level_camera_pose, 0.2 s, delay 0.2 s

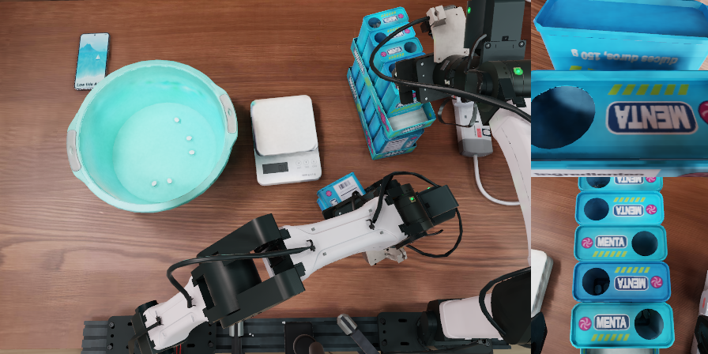R 250 664 396, -17 80 57, 96 0 28, 88. L 145 833 207, -19 89 42, -88 3 -47, 79. Camera 903, -2 95 30, 100 2 0
R562666349483580557596500528088 L536708302481589542412503453079

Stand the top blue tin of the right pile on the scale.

R562666349483581557596500528088 L534699306482584551433527431038
